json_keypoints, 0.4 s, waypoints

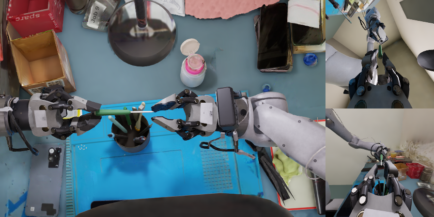R 360 7 254, 2 94 35, 100 0 -4, 18. L 363 118 259, 0 -100 -2, 83 -1 56, 11. Camera 189 1 1022, 23 -1 -97, -4 -100 0
{"right": {"points": [357.7, -105.8, 212.6, 340.6, 6.8, 254.8, 378.6, 6.7, 253.4]}, "left": {"points": [363.1, 238.3, 261.9, 375.9, 118.1, 267.7, 350.2, 118.5, 250.3]}}

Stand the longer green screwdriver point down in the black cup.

{"right": {"points": [331.2, -138.2, 227.5, 336.9, -16.8, 227.8, 375.0, -24.9, 222.4]}, "left": {"points": [344.2, 257.4, 255.1, 360.2, 139.6, 236.1, 343.0, 140.6, 225.8]}}
